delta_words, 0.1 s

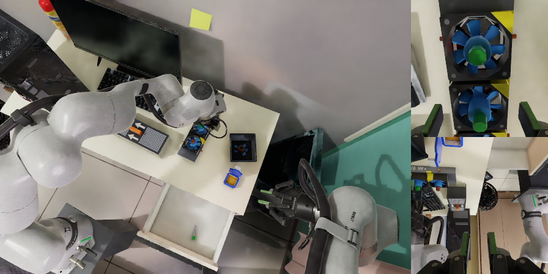R 191 861 59, -75 61 24, -31 0 -95, 21. L -8 1081 379, 0 100 2, 89 1 -45, 85. Camera 1147, 1 96 29, 100 -1 0

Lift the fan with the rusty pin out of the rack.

R open 1 L left 20 up 60 near 37 tipnear 1 open 1
